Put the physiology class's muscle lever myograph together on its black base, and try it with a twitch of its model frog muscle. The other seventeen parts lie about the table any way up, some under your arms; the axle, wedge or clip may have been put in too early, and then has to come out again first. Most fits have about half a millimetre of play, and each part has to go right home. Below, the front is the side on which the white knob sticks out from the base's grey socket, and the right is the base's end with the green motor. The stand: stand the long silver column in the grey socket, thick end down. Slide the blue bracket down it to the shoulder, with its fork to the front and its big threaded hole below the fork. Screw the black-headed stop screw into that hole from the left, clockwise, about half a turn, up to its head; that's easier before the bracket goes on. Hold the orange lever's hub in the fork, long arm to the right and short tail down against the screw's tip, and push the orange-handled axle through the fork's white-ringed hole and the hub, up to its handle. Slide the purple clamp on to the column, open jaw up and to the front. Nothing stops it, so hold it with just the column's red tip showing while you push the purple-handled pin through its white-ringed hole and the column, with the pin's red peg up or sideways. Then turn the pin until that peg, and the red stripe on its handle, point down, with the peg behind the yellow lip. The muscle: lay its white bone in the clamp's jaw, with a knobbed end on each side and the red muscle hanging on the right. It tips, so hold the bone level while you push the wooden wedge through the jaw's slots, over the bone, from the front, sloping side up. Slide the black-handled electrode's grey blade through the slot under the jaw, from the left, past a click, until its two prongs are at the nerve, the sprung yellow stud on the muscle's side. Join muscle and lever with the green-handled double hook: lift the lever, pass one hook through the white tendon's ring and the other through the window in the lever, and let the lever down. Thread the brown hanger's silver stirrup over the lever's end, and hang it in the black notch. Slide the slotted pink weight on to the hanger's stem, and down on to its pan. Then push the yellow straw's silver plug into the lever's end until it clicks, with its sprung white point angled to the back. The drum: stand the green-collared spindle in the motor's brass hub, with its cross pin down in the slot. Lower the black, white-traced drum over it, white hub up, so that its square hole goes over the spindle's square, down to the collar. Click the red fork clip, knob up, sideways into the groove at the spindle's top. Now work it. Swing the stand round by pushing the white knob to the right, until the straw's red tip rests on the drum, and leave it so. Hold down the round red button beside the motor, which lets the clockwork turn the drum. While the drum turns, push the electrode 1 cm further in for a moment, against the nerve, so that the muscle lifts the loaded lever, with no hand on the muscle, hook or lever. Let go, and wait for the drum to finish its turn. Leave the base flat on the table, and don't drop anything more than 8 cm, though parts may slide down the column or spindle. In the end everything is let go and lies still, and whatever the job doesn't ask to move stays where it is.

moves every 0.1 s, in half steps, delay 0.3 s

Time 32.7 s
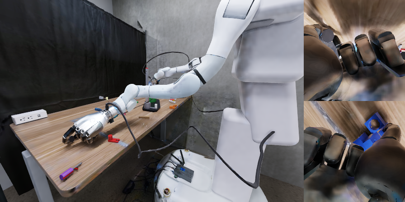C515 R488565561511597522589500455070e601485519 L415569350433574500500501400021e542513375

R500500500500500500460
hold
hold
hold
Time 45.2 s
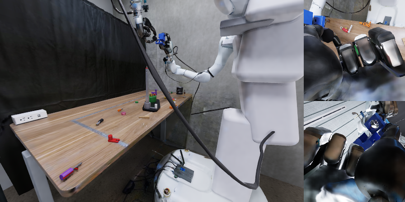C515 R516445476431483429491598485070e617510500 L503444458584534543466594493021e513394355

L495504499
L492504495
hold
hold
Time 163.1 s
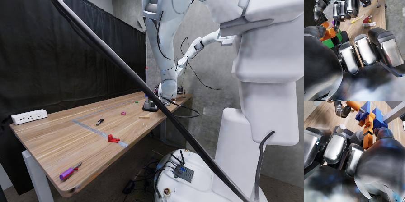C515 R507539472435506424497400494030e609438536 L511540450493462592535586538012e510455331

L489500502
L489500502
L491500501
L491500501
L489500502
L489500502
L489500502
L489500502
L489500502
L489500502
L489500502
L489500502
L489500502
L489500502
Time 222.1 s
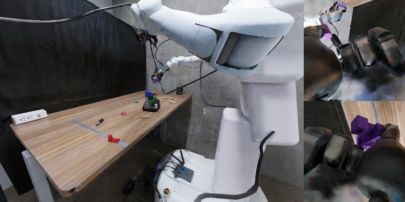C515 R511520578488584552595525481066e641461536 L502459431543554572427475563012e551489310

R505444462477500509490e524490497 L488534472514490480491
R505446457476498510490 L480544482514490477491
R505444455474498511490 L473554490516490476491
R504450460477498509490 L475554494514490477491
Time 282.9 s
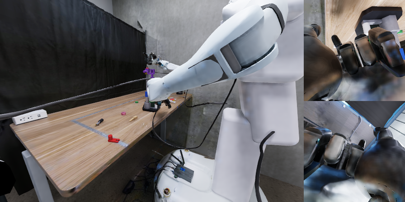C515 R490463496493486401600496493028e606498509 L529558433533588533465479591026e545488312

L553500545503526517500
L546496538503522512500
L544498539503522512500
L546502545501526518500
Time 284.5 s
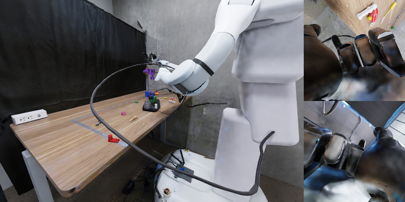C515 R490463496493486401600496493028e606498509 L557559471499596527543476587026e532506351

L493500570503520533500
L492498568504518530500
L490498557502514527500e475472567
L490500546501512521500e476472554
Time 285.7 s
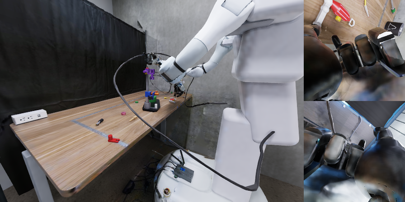C515 R490463496493486401600496493028e606498509 L553557500466587536569497572026e524498384

L493502511500502507500
L496504505e491490505
L497504499e491492501
L496506498
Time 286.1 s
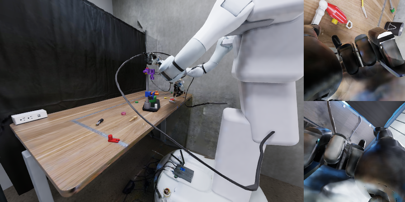C515 R490463496493486401600496493028e606498509 L553556503463585537571500571026e524497387

L496504498
L497502499
L497502499
L497504499
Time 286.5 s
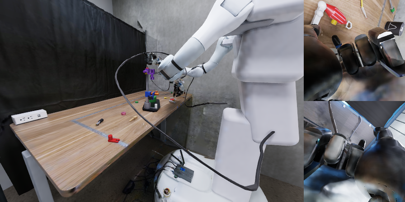C515 R490463496493486401600496493028e606498509 L553557503462585537571501571026e523496388

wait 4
L494518501
L488536503503500501500
L487544501
L494540501
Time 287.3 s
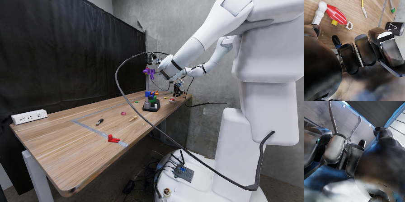C515 R490463496493486401600496493028e606498509 L552558504462585537571501571026e523496387

L497532502500500500500
L499518503
L499514503
L499514505
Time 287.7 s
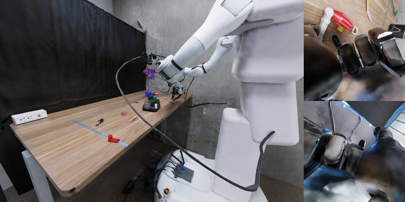C515 R490463496493486401600496493028e606498509 L549565504461584538570501571026e523497387

L498516504
L499514505
L498514504
L497512507
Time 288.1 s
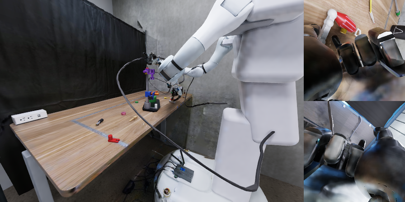C515 R490463496493486401600496493028e606498509 L549568505461584538570500571026e524497387

L498508504
hold
hold
hold
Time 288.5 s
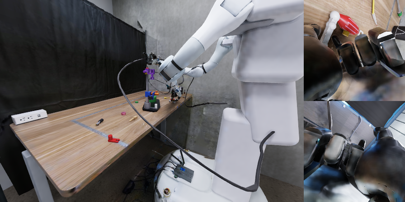C515 R490463496493486401600496493028e606498509 L548570506461584538570500571026e524497388

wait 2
L500504500500500500490
L500508500500500500490
L502508499500500500495
L502504499
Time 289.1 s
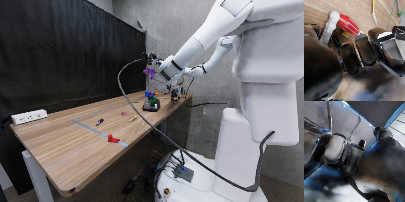C515 R490463496493486401600496493028e606498509 L548570506461584538570500571024e524497388

hold
hold
L502502499500500500483
L502502499500500500483
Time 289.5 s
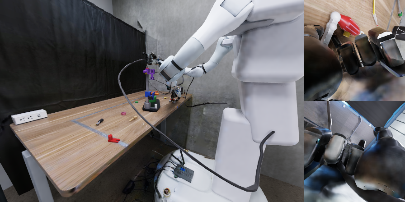C515 R490463496493486401600496493028e606498509 L548571506461584538571500571018e524497388

L502502499500500500494
L502502499500500500495
L502502499500500500495
hold
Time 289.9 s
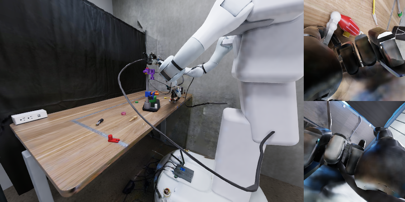C515 R490463496493486401600496493028e608498510 L548571506461584538570500571009e524497388

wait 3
R517472494513508506500 L496456493501500506495
R534446487527516510500 L491412489502502511495
R548436483532518511500 L483394491509504523495
R550444479531518512500 L469402491513504534495
R548458478531518512519 L472420477513506537495
R546464479530518510519 L477422477513506534495e471476471
R529478487519510508510 L484444489511504522495e476478484
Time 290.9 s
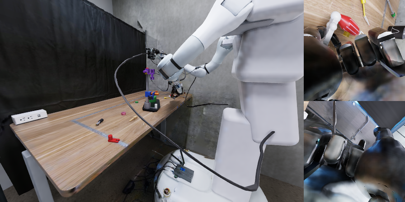C515 R497453494481504402598505481028e616499513 L544557502449576540571510570008e521495384

R531486489519510508500 L486448488509504523495
R535490488526516508500 L479440480510504532495
R531488489520512507500 L485450486507504524495
R529494487519512508500 L487448487509506523495
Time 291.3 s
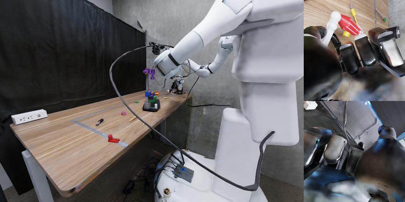C515 R504449491471518406595514473045e626500515 L540546497437563546570519569008e517492380

R534502487523516507500 L477440481509504530495e473466486
R529500487517512506500 L483450487507504524495e474466492
R531506489520512507500 L486448488509504523495
R535514488526516508500e562498495 L478442478510504532495
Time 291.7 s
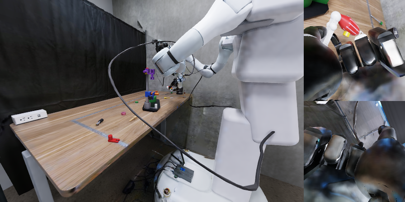C515 R510447489460531414591524466045e634500515 L536536493428547551567529569008e514489377

R529508487519510508500 L484452484507504524495
R531516486519510508500 L486450485509504523495e474460492
R535528488524516509500 L476440479511504531495e469450491
R529522487517512506500 L484452484507504524495
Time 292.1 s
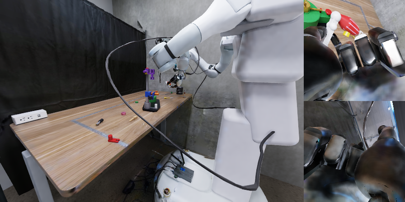C515 R516449486452540422587533463045e645500514 L533527489423532555563537568008e510484375

R517530478515508505500 L490454483504506523495
R507542473519512508500 L479442477509504530495
R506534471514506503500 L482450485509504523495e478456495
R505516481 L485454483507504524495e476446496
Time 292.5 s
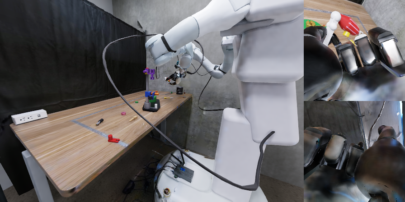C515 R521455484441548435580544460045e654501510 L528517485419513558556545569008e506477373

R502502496 L477440477508504533495
L485456483507504524495
L485454483506504522495
L479444477509504530495e482444490
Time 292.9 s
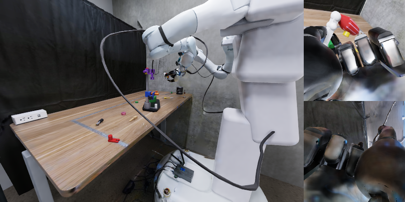C515 R521458481440550437580546460045e658502508 L524508481420496559550551570008e503471372

L484452484507504524495e481440495
L484454481505504525495
L478444476509504530495
L482454483507504524495e488452488
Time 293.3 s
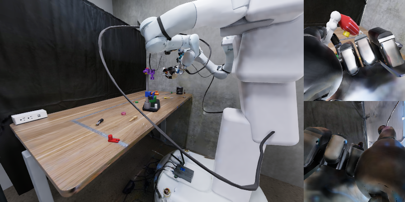C515 R521458481440550437580546461045e658502508 L521499477424479561542556572008e501463369

L486460480506504522495e489442490
L479444477509504530495
L484458481504502523495
L485460479504504523495
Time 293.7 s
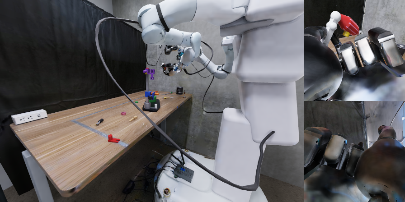C515 R521458481440550437580546461045e658502508 L518491474429465561535558574008e499456367

L478444476509504530495e496434477
L483462480504502523495e496438489
L485464483503504521495
L482456483507504524495
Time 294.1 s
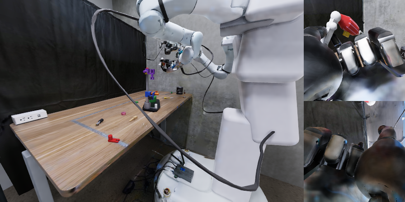C515 R521458481440550437580546461045e658502508 L513480469439448560525560576008e498448363

L480458479504502523495
L490482487500502512495
L492480491502502511495
L491478489504502511495
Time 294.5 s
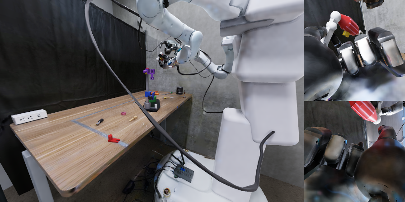C515 R521458481440550437580546461045e658502508 L510473466449438559517560578008e498438360

L489476490504500511495
L490482492502500511495e503472501
L492480495503500510495e504472502
L492482495502502508495
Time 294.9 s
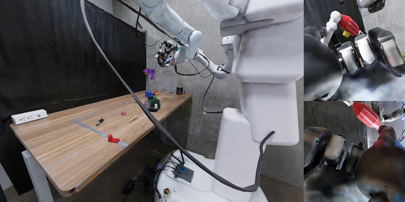C515 R521458481440550437580546461045e658502508 L509470464454433559514560579008e499433358

L492484495502502508495
L492484495502500508495
L495488496501500506495
L497490499
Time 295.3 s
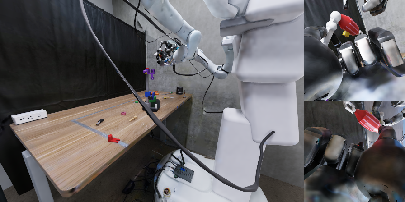C515 R521458481440550437580546461045e658502508 L508466463459430558511560580008e499429358

L498492501
L499494503
L499494503
L499494503
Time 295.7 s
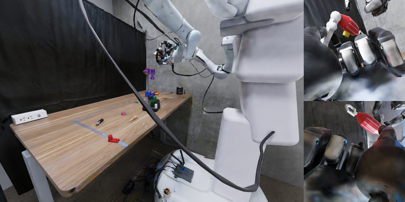C515 R521458481440550437580546461045e658502508 L507466462460429558510560580008e500427357

L501494502
hold
hold
hold
hold
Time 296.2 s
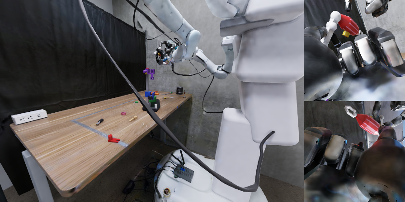C515 R521458481440550437580546461045e657502508 L507465462460429558509559580008e500427357

R488506491
R478512483
R475516478499500503500
R479514480
R484514484
R490506492
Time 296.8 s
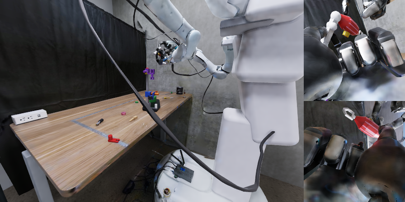C515 R518460478439550438579547461045e656502508 L507465462460429558509559580008e500427357

R491506493
R490506495
R489506493
R489506493
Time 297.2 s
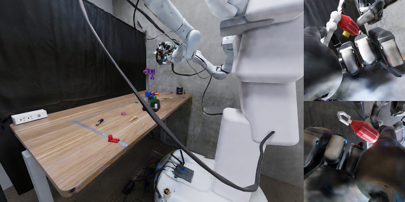C515 R516462476439549438579547461045e655503508 L507465462460429558509559580008e500427357

R489508493
R492506495
R496502500
hold
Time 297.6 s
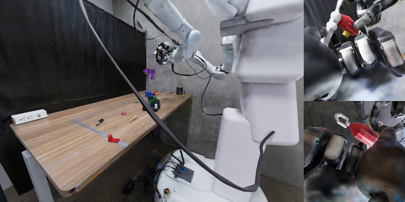C515 R515463474440549438579547461045e654503508 L507465462460429558509559580008e500427357

hold
hold
hold
R500500500500500500460
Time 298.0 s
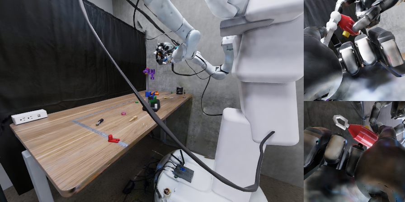C515 R514463474439549437579547461045e653504508 L507465462460429558509559580008e500427357

R500500500500500500460
R500500500500500500476
R500500500500500500476
R500500500500500500476
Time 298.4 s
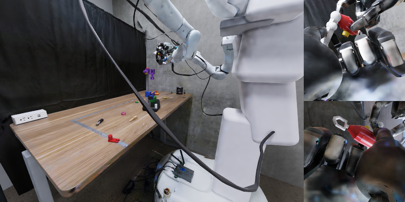C515 R514463474439549437579547461027e653504508 L507465462460429558509559580008e500427357

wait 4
L500500500500500500520
L500500500500500500520
L500500500500500500513
hold
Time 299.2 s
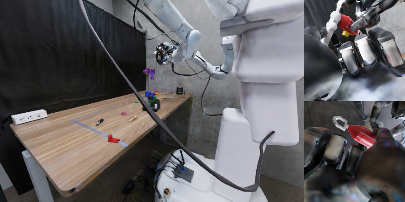C515 R514463474439549437579547461027e653504508 L507465462460429558509559580009e500427357

hold
hold
hold
hold
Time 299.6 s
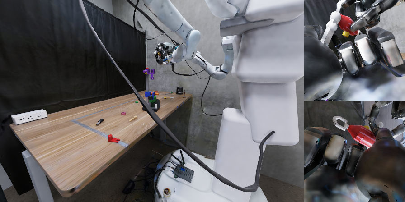C515 R514463474439549437579547461027e653504508 L507465462460429558509559580022e499428357

hold
L505514490
L513528478
L518536475
L517532478
L513524483e499538487
L507516489e500528484
L503518489
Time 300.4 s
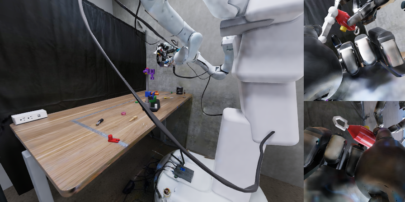C515 R514463474439549437579547461027e653504508 L510470458461428557509559580022e499432357

L507514491
L505512490
L505512490
L507512491
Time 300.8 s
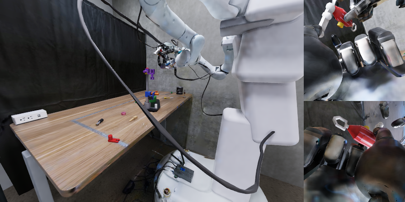C515 R514463474439549437579547461027e653504508 L511472456461428558509559580022e499437355

L507514491
L506508494
L502504496
hold
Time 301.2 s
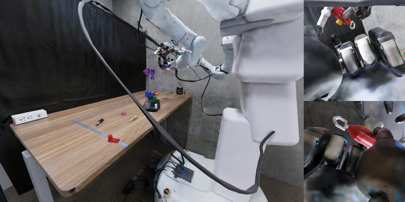C515 R514463474439549437579547461027e653504508 L512474455460428558509559580022e499439355

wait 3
L503496498509494488500
L506492494517488474500
L508492493520484467500
L507490491521484469500e526618473
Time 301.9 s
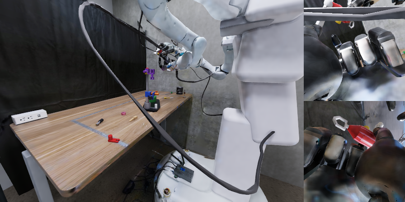C515 R514463474439549437579547461027e653504508 L512475454458429556510558581022e500444354

L503490489523484468513
L499496487523484468513
L495494484524484469507
L491498482523484468500
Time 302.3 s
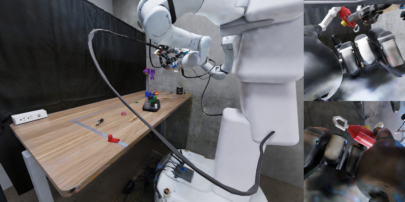C515 R514463474439549437579547461027e653504508 L514475451434436540512543590030e504465350

L489500478523484468500e554586477
L488502477522484470500e558584477
L486512473521484469500
L484514473520484467500
